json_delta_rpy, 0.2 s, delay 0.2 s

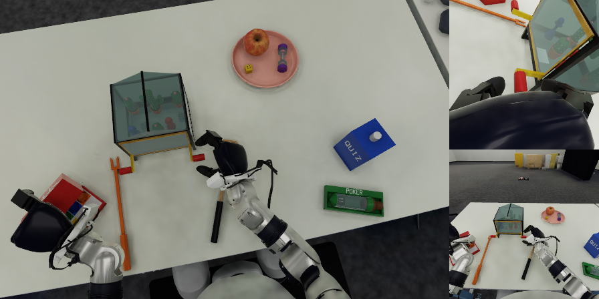R 390 33 68, 32 79 -52, 90 -9 42, 48, tips -21 55 132, -23 111 126, -47 35 52. L 326 379 137, 60 43 -67, 55 39 74, 48, tips 22 56 133, 20 109 132, 49 36 55. Camera 181 6 755, 30 -5 -95, -18 -98 0

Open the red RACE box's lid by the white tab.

{"right": {"grip": 0.46}, "left": {"position": {"x": 11.9, "y": 12.0, "z": -0.7}, "rotation": {"roll": -1.1, "pitch": 2.0, "yaw": 0.3}, "grip": 0.46}}
